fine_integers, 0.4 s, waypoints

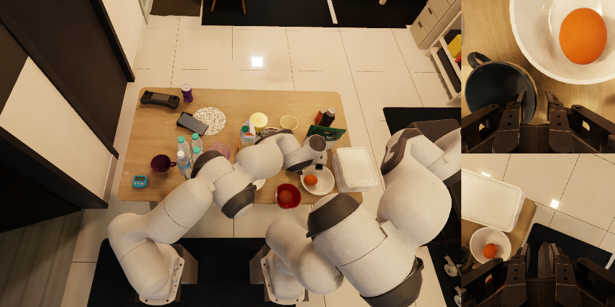R 242 -635 364, 1 -1 -100, -93 -37 0, 26. L 446 -363 68, 17 -2 -99, -97 17 -17, 24. Camera -97 -11 1257, 45 -2 -89, 0 -100 2
24188,-63488,36431,26008,-17590,134,2599,44604,-36345,6812,-19423,23141,-1917,2411

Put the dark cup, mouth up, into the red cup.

24183,-63486,36421,26012,-17579,147,2618,44745,-36415,6331,-19422,23140,-1914,0
